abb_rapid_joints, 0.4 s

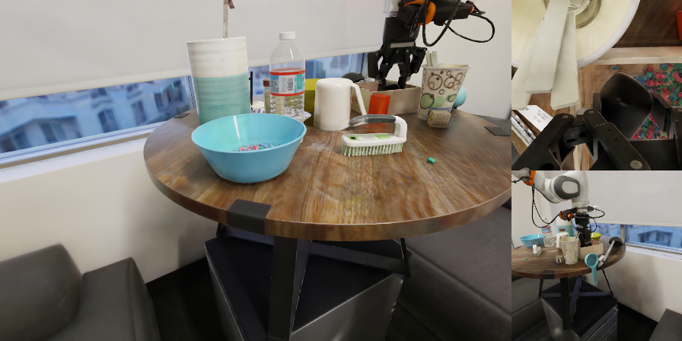R joints -15 5 -1 -113 -1 119 11, 553 -165 54, -2 -1 -100, 43 90 -2, 48. Camera 197 490 193, 74 -48 -47, -57 -82 -6
MoveAbsJ [-15.1,5.4,-1.2,-113.4,-1.2,119.2,11.0], vmax, fine, tool0;
g_MoveTo 48.1;

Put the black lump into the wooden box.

MoveAbsJ [-15.1,5.0,-1.0,-114.7,0.0,120.6,9.6], vmax, fine, tool0;
g_MoveTo 7.8;
